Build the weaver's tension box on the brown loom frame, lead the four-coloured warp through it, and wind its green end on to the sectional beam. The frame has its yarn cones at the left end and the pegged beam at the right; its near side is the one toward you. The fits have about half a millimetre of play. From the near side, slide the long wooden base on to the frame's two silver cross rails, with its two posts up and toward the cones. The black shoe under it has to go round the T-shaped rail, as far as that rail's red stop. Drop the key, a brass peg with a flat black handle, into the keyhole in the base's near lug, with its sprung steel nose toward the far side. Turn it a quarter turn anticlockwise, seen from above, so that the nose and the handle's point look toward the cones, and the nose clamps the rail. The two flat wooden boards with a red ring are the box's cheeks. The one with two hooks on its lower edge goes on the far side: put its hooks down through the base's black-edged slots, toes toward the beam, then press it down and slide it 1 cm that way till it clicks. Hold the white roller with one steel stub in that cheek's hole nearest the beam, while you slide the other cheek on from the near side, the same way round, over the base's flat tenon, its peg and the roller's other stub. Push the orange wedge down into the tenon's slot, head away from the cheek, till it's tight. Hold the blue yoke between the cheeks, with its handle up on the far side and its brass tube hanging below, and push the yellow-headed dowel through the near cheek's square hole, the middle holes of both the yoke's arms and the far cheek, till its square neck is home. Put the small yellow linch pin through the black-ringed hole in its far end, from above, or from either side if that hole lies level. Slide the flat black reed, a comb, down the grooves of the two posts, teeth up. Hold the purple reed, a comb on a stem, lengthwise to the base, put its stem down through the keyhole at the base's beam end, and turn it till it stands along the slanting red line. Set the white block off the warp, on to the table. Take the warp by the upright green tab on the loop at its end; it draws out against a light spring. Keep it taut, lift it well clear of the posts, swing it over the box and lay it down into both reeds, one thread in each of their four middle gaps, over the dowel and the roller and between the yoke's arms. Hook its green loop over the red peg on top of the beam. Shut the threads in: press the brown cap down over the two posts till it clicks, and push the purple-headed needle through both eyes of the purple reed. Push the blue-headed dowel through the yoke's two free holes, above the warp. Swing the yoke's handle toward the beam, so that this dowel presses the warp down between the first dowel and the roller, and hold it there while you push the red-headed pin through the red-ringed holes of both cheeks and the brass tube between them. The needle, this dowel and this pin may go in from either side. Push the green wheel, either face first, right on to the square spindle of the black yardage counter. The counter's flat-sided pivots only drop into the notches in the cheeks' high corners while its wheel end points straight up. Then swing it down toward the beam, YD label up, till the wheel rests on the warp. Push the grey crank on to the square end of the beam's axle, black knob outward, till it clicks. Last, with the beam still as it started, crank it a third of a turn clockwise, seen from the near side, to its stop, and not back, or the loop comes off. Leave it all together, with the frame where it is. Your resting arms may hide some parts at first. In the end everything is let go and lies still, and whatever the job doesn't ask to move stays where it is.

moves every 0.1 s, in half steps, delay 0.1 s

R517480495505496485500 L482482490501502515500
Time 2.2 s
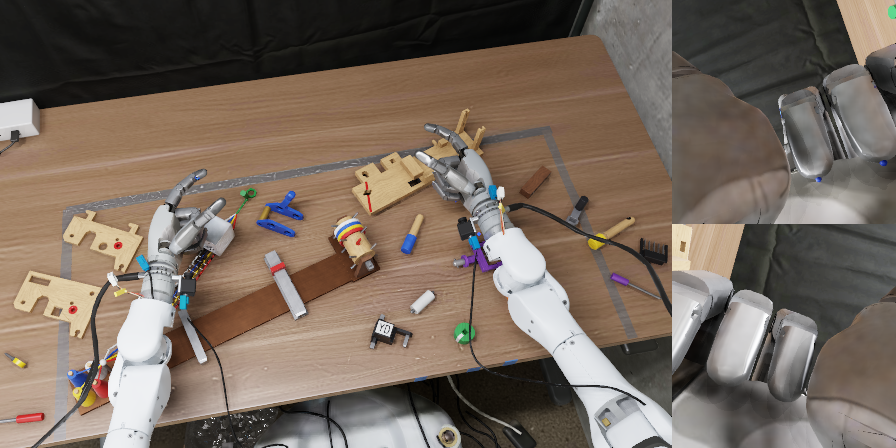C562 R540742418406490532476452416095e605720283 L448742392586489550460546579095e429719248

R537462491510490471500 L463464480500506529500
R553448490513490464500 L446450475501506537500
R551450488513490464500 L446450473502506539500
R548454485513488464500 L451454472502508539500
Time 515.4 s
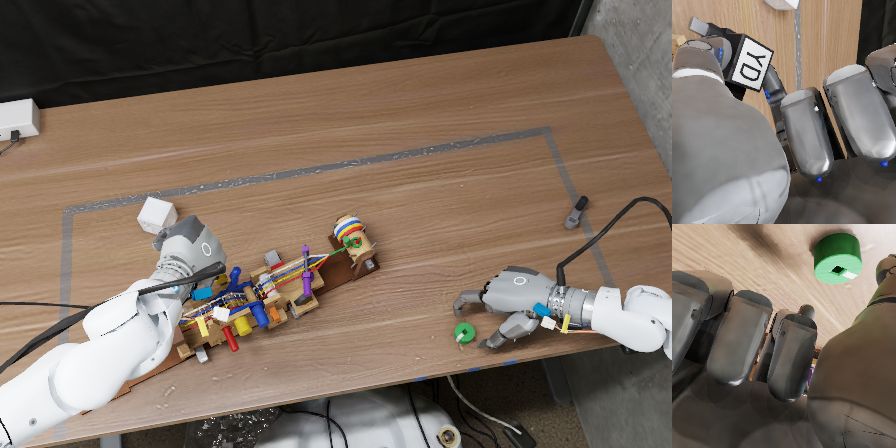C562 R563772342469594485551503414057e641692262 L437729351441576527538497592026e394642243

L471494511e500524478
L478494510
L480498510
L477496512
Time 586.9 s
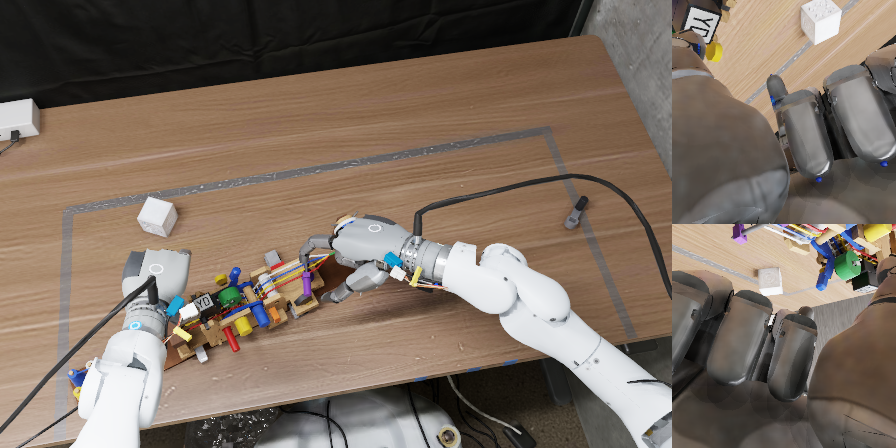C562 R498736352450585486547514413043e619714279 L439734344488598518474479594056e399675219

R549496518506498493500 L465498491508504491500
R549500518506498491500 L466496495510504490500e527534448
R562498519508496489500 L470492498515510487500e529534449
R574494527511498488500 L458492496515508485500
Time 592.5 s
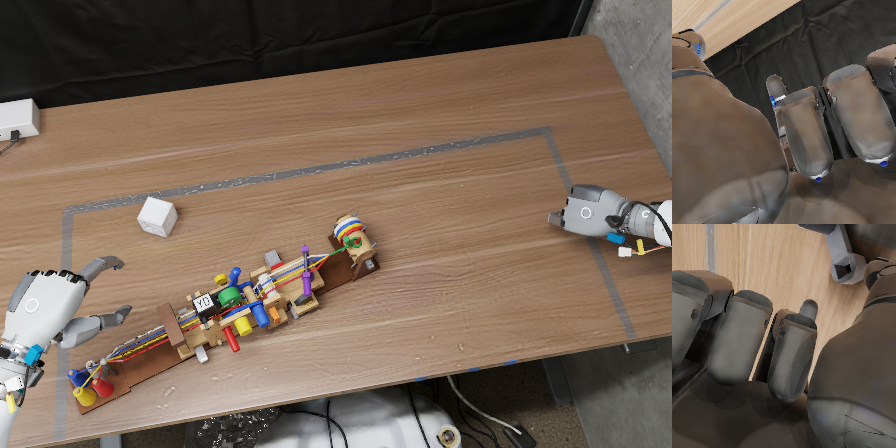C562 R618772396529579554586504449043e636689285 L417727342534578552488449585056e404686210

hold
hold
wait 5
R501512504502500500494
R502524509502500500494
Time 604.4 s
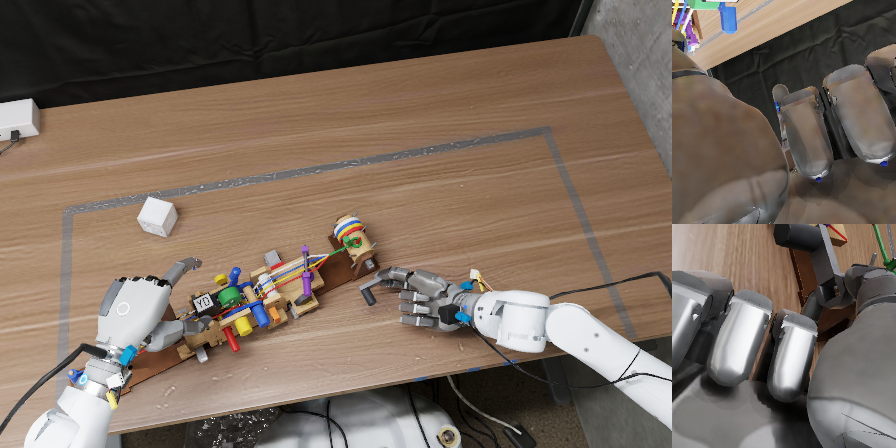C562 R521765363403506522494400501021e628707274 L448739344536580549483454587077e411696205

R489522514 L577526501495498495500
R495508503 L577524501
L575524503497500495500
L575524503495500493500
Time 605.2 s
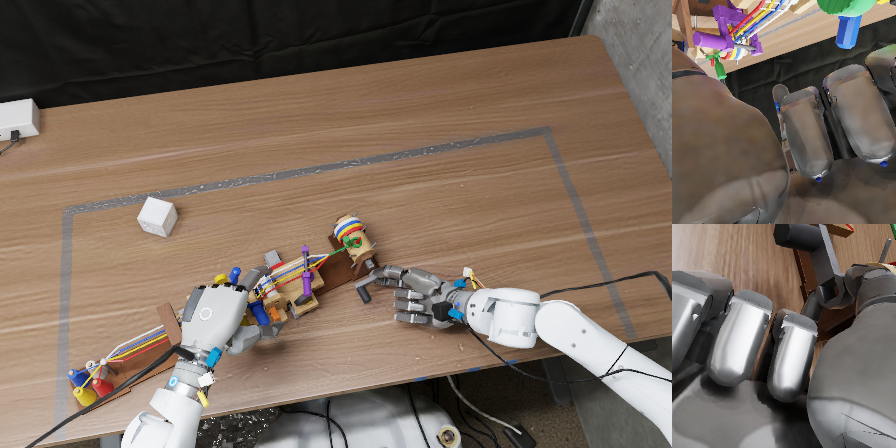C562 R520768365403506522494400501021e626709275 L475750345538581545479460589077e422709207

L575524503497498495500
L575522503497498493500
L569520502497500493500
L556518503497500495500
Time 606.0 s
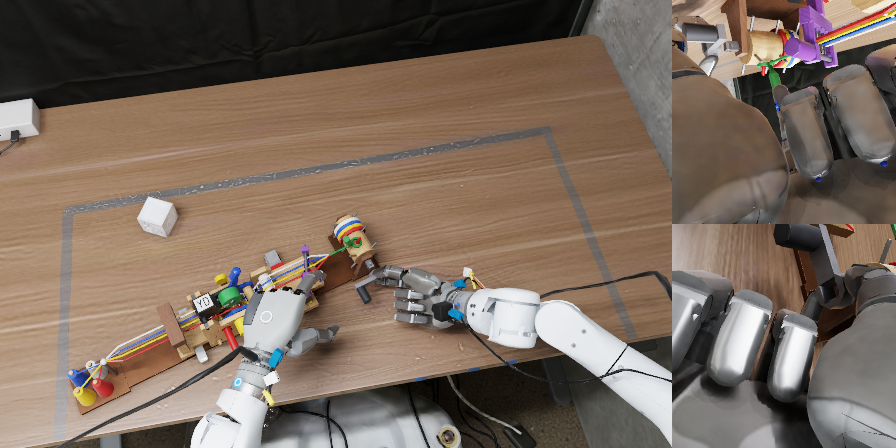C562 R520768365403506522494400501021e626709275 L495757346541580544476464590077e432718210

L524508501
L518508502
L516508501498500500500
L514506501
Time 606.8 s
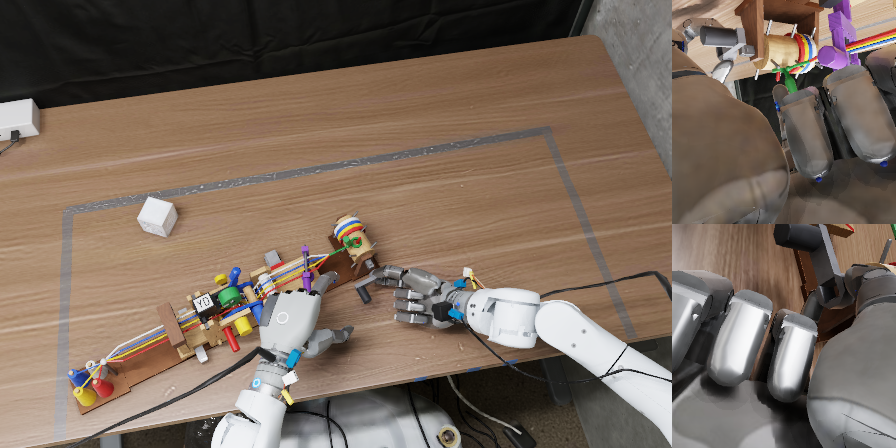C562 R520768365403506522494400501021e626709275 L501760346541580543475465590077e436721211

hold
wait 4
R497500505497498504490
R494500511494496507490
R495498513497498505490
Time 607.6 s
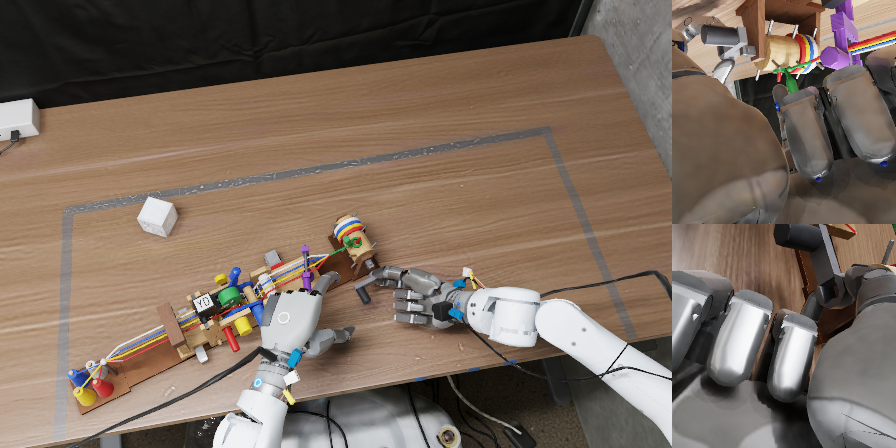C562 R519768365402504520497400504021e626709276 L501760347541580543474465590077e437721211

R498496510
R498498502
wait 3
R498498502
hold
hold
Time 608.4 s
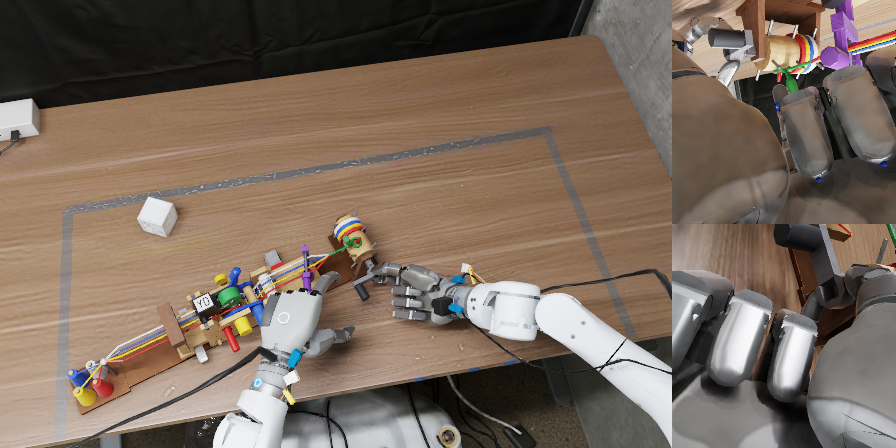C562 R519768366402503520498400503021e625709277 L501760347541580543474465590077e437721211

hold
hold
R502500500
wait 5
R499498504
R499498506500500498490
R496498507
R495498505
R494500509
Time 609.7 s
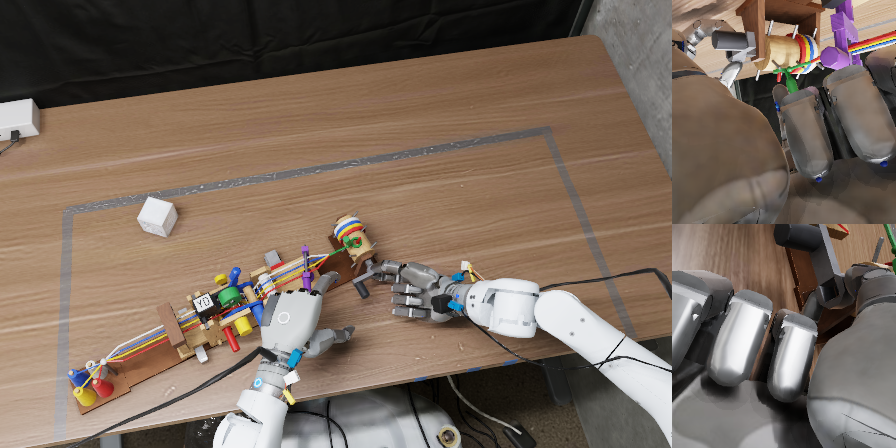C562 R519767367402504520497400503021e624709278 L501760347541580543474465590077e437721211

R493500513
R494500509
R497500505
R500500502
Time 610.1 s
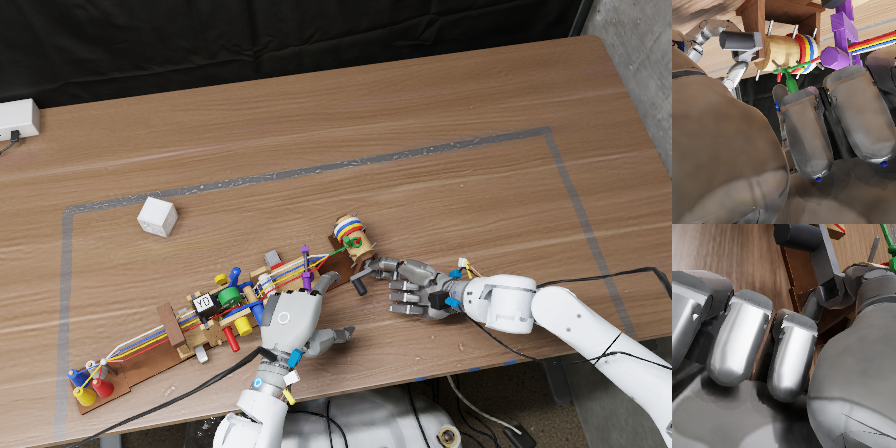C562 R518767368402504520497400504021e623710280 L501760347541580543474465590077e437721211

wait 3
R499498504
R499498506
R496498509
R496498509
R498496508
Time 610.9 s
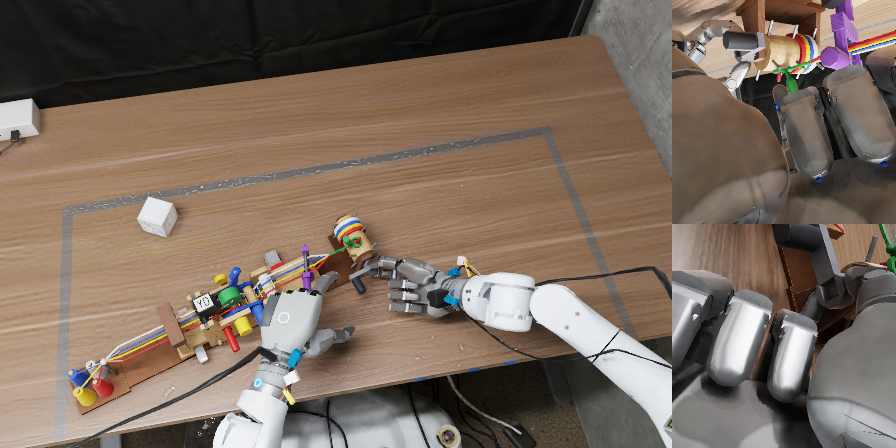C562 R517767369402504520497400504021e623710280 L501760347541580543474465590077e437721211

R498496508
R498496510
R498496510
R498496510
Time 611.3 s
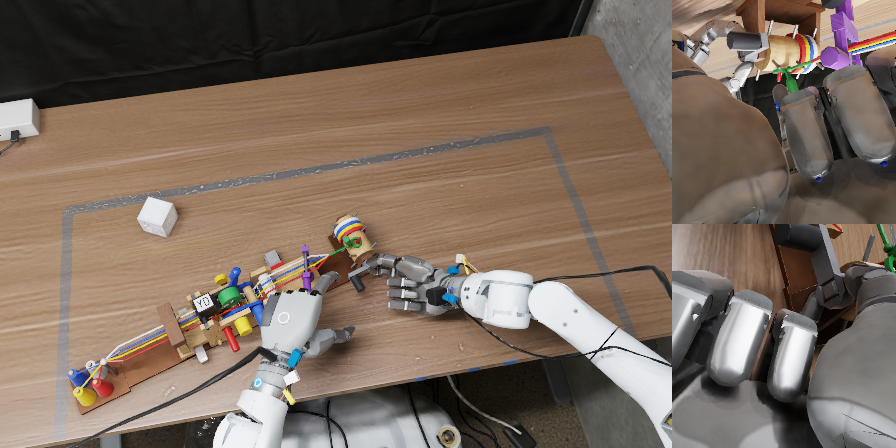C562 R517767370402504520497400504021e622710281 L501760347541580543474465590077e437721211

R498496510
R500496508
R501496506
R501496504
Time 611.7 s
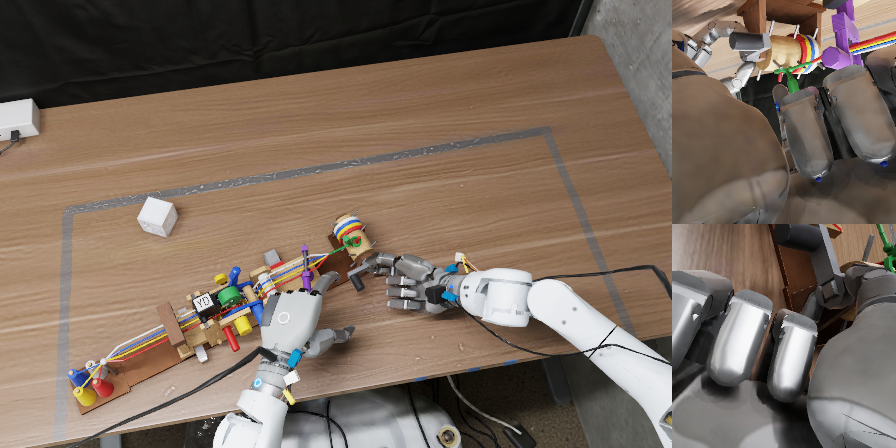C562 R517767371402504520497400504021e622710281 L501760347541580543474465590077e437721211

R501496504
R501496506
R501494506
R500494508
R500500500
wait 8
R499498504
R499498506
R499498506
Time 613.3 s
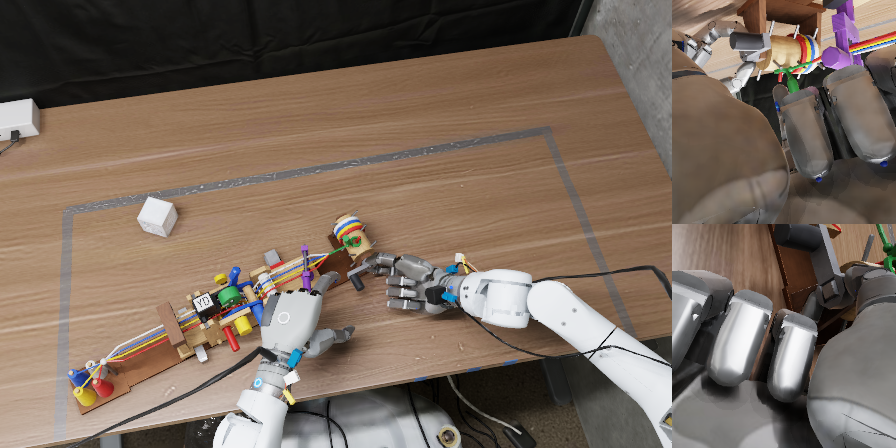C562 R516767371402504520497400504021e622710281 L501760347541580543474465590077e437721211

R499498506
R499498504
R499498504
R499498504
R499498504
R499498504
R499498504
R499498504
R499498504
R499498504
R500500500
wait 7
R500500500500500500514
R500500500500500500511
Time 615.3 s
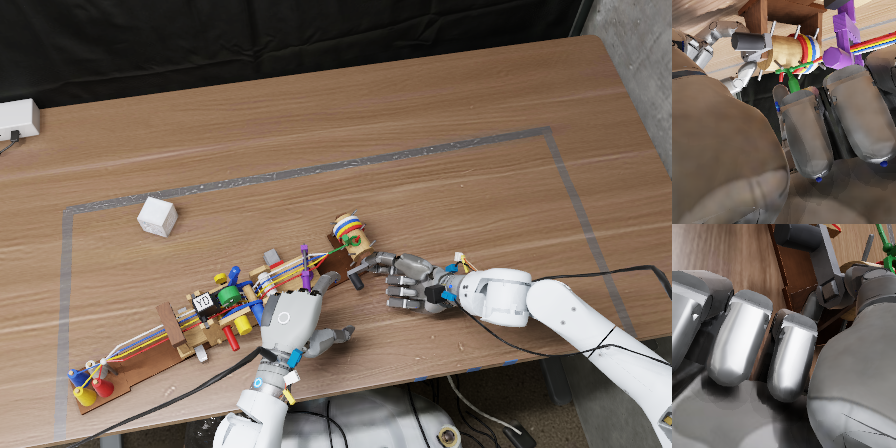C562 R516767371402504520497400504021e621710281 L501760347541580543474465590077e437721211

R500500500500500500508
hold
hold
hold
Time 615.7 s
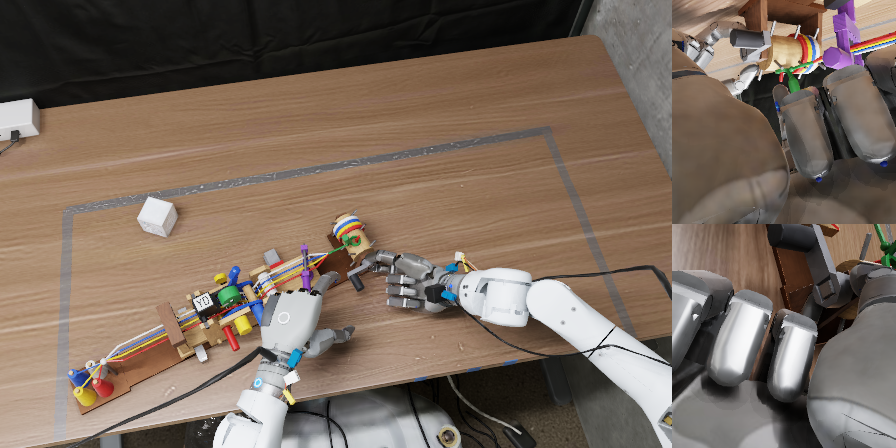C562 R516767371402504521497400503026e622710281 L501760347541580543474465590077e437721211

R500500498500500500507
R504500499500500500507
R507500497
R509500498
R504500499
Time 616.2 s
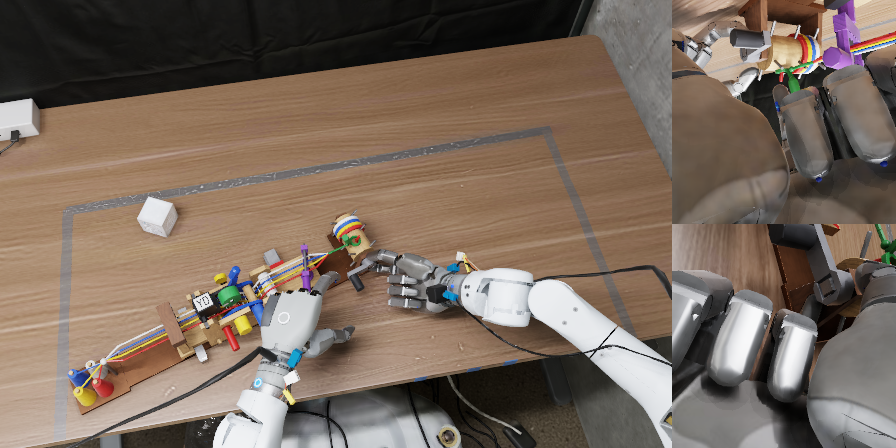C562 R517767371402504520497400503032e622710281 L501760347541580543474465590077e437721211

hold
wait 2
R524498493500498498500 L486496497498502502500
R549494488502498498500 L472494496496502501500
R542480492517492489500 L456488495496500501500
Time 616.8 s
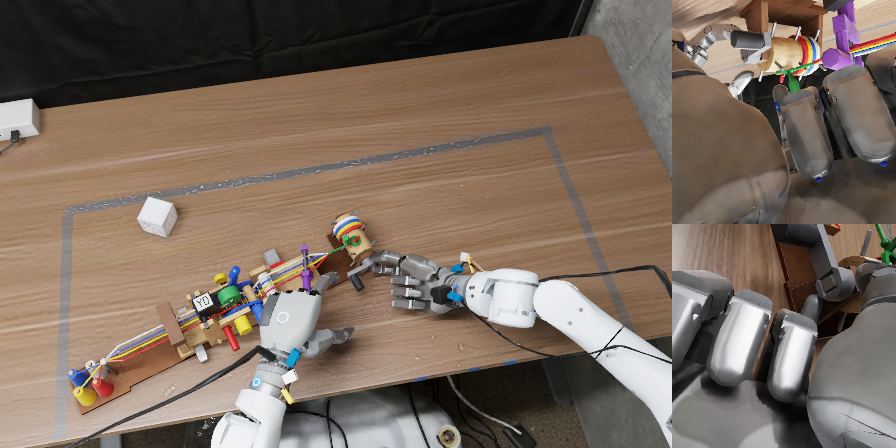C562 R522766370402504519497400502032e625708280 L499759346542581541475467591077e435720211

R522468494526488481500 L448486494493500503500
R503456495528486481500 L438482492493502503460
R501460494526486483500 L429476490493502503460
R501472494519490488500 L442482492495500503460
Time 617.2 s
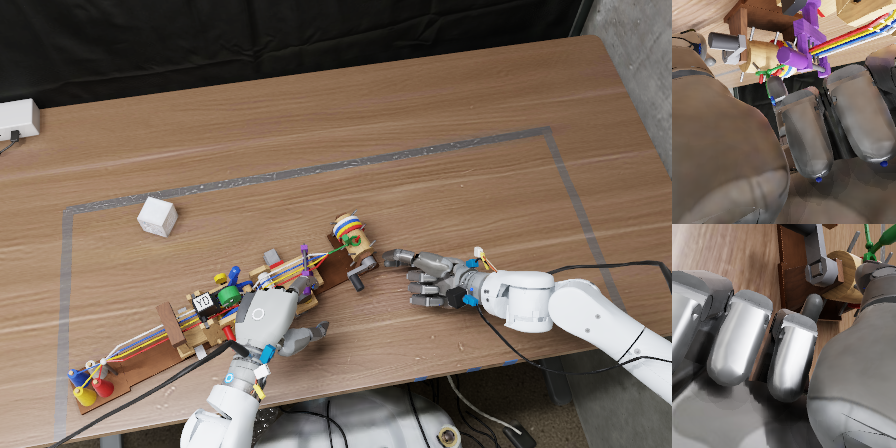C562 R525759369402514512484403483032e630702279 L488756345542583536476472593037e428715209

R503478496516492491500 L444480493495500503464
R503478496518492489500 L439478490491502502481
R503474496519490488500 L424474491493500505500
R501482496512494492500 L448480496
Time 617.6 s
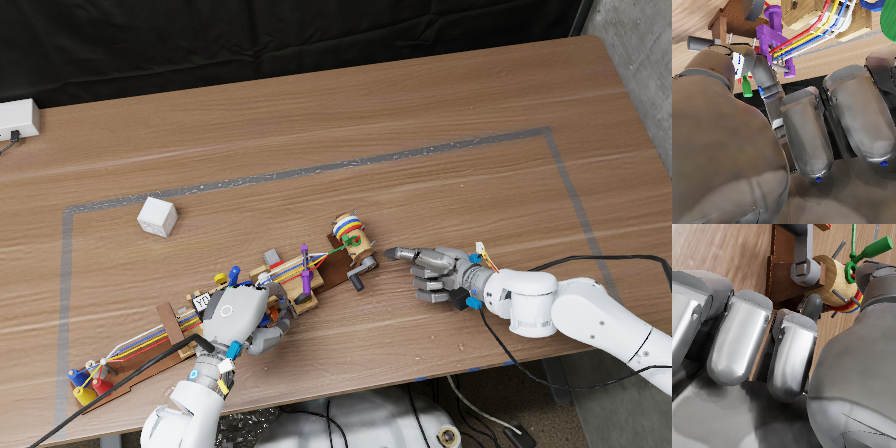C562 R525755369402520508478407470032e633699279 L476752343541585532476476594000e422709207

R503484496514494493500 L451482492495500503500
R501482496518492491500 L443478488491502502500
R499480494520492490500 L424472491493502505500
R499486494513494495500 L446480495
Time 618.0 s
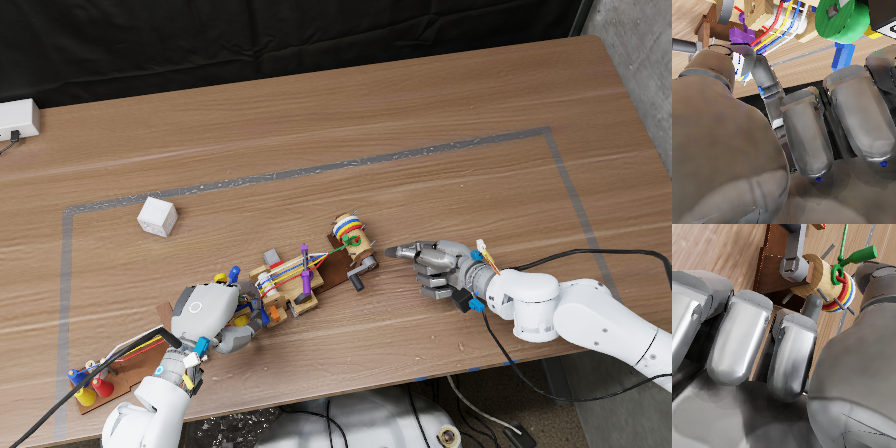C562 R526751368404526506474413457032e635696278 L466747341541587527478480595000e417703206

R499488494513494495500 L444484493495500503500
R501484494518492491500 L439482488491502502500
R500480492520492490500 L422478490493500505500
R500488492514494493500 L444484497495500505500
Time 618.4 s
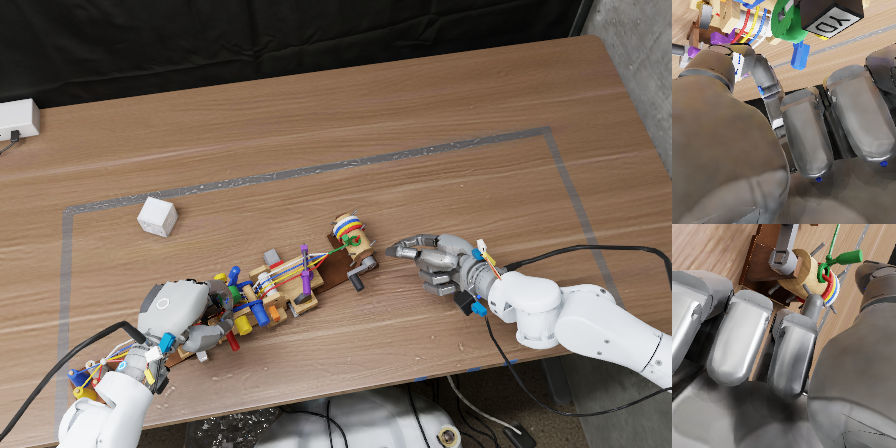C562 R526748368405531504472421446032e636694278 L455744340540589523478484596000e413697205

R499488494513494495500 L446490495493500505500
R501486494518492491500 L439488490491502502500
R500484492520492490500 L422486490489500504500
R498490491511494494500e502502488 L444490495493500503500
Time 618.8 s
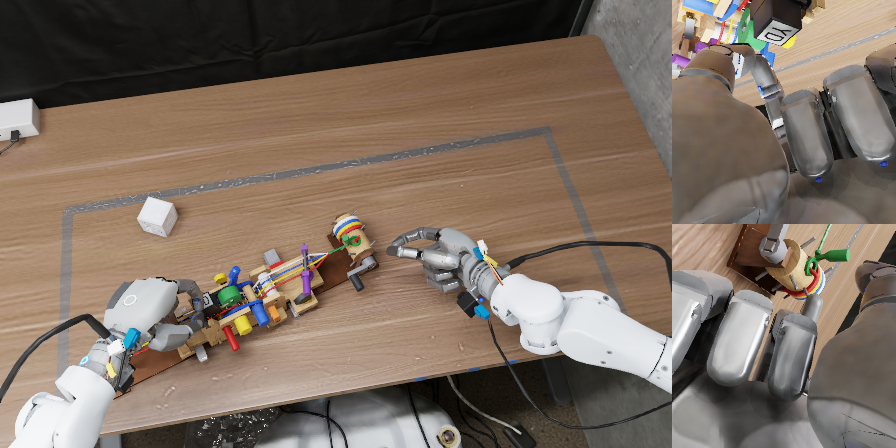C562 R526744367407536504470430435032e638692277 L443742338539591517479491597000e409693205

R498490489518492493500e503504484 L448506496491502504500
R500482492528490491500 L443526490485504503500
R498488489517494495500 L451518498489500504500
R497492487520492494500 L477524502493500503500
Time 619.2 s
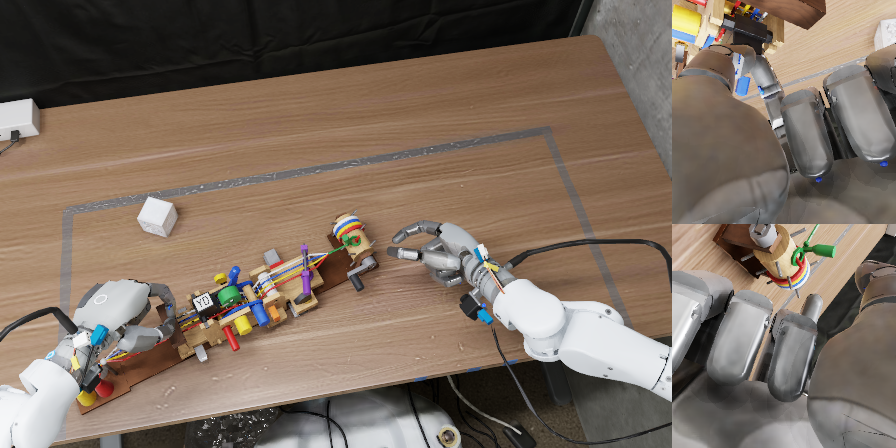C562 R526741366408539505471442424032e639690274 L433745337537592510480498598000e407690208

R498486487531490490500 L496538501494502501500
R497484483533488490500 L498544500
R499486484531488488500e504502478 L500538500
R499488485533488490500e501510476 L502520500
